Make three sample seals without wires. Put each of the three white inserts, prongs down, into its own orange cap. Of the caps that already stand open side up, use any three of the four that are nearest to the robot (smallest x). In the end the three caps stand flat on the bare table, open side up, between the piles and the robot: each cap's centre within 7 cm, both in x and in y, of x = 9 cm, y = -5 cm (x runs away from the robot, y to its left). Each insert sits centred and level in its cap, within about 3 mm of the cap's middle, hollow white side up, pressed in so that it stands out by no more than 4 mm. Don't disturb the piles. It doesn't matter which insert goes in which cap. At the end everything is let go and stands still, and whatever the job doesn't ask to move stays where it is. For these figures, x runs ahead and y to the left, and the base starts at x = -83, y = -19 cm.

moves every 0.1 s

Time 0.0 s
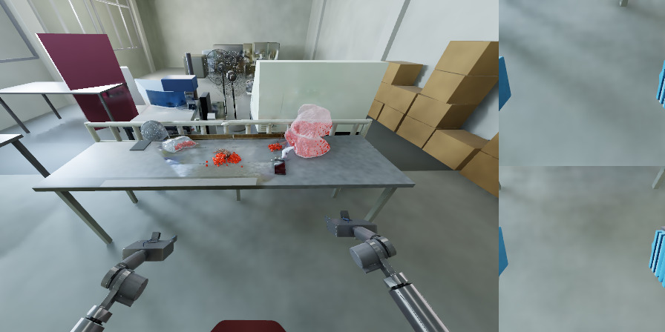C537 R597668370504565576600497497075e598631249 L404684357500567574600500500074e399634235 E500537

R494499497e500500499
R477496488498497499500e500501496 L501504498
R459491476496495499500e500501493 L501504498
R445488464495494500500e500501490 L500502498
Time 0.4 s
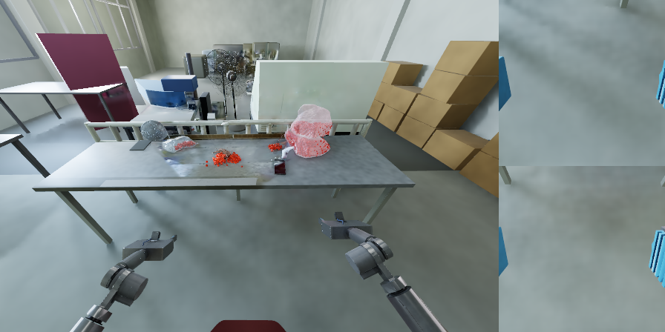C537 R585664364501567574600497501075e598631247 L404684357500567575600500500074e399634235 E500537

R438488453494493500500e499502488 L500502498
R439490446494492501500e499502487 L501502499
R447491446494493502500e499502488 L501502499
R460494453495495501500e499501491
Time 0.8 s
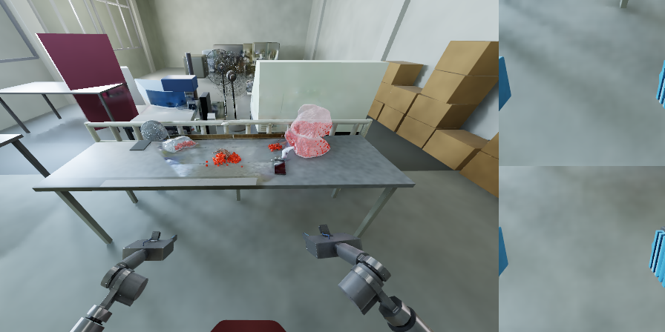C537 R561659343493573568599500511075e598632243 L404684357500567575600499500074e399634235 E500537

R476497469497497500500e499501494
R491501487e500501497
R498501497
R499501499
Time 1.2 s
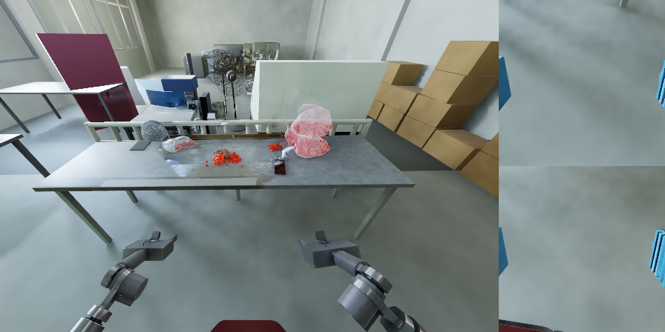C537 R557659338492574567599500513075e598632242 L404684357500567575600499500074e399634236 E500537

R499502499
R499502499
R499502499
hold
L501500501e499500502
L506498504498503500500e498500508
L512495508496507500500e496499517
L519492512495510500500e493498524
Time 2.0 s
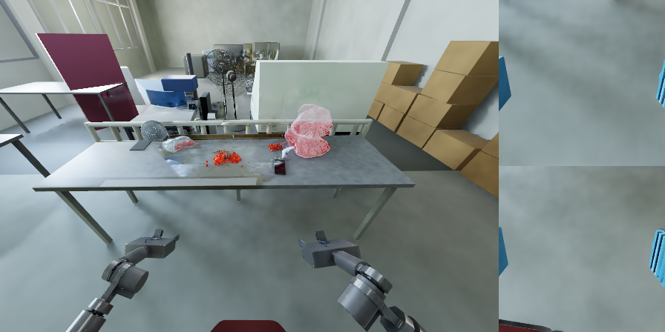C537 R557659338492574567599500513075e598632242 L408683359505570571600500493074e398634240 E500537

L526488512494514501500e491496530
L533484511493518501500e490494535
L538480507492522502500e489491539
L541476501492527503500e488488541
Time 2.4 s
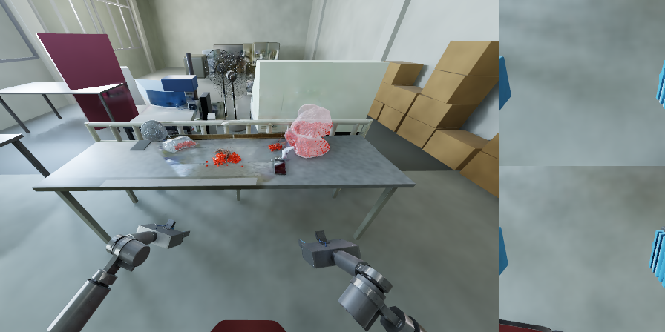C537 R557659338492574567599500513075e598632242 L423677362522578559593501464074e394631255 E500537

L543471494493531503500e487484542
L541468487494533504500e487481541
L536466480494535505500e488479540
L529465474495536505500e488477538
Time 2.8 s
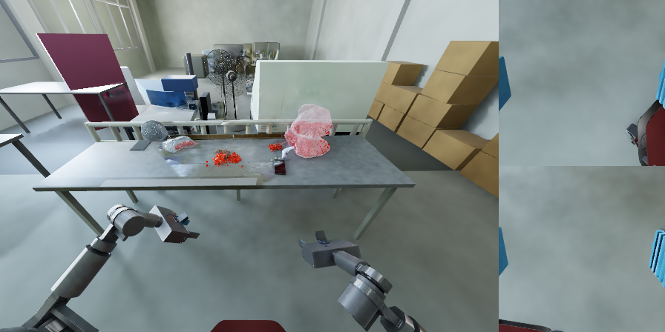C537 R557659338492574567599500513075e598632242 L439663354541585534564501423074e389623271 E500537

L521466471497535505500e488476533
L513469469497533505500e490477528
L507472470498530505500e492479524
L502477474499525504500e493482518
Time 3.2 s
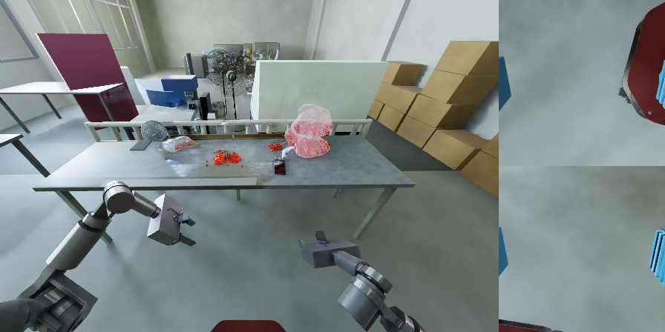C537 R557659338492574567599500513075e598632242 L445651341545589511521501402074e386614283 E500537

L499484481499518503500e494486513
L498490489499510502500e496491508
L499496496500503501500e499497503
hold
